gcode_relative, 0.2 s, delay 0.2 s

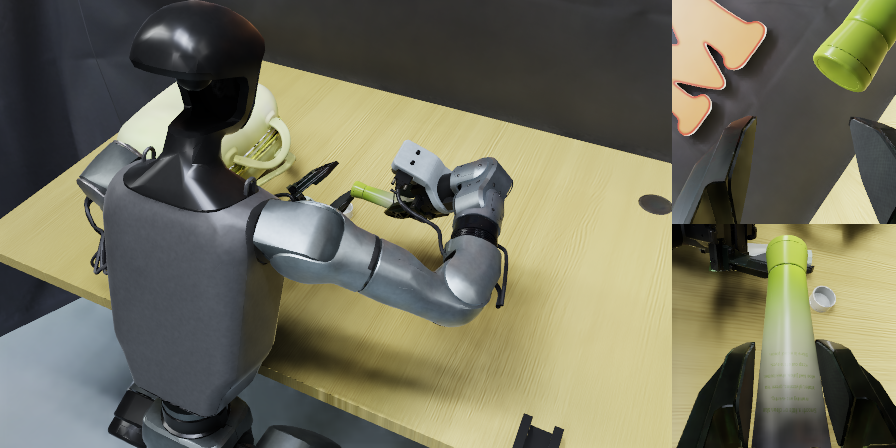R 288 -123 154, 10 80 -59, 97 4 22, 32. L 300 -23 152, 80 -43 41, 13 -54 -83, 50. Camera -469 -449 818, 66 37 -65, 49 -87 0

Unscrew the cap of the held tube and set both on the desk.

T1 G91 G1 X4.6 Y-3.4 Z7.0 A11.5 B14.8 C-6.4 S0.0
T2 G91 G1 X4.6 Y-11.9 Z10.7 A7.5 B-8.0 C-4.7 S49.9
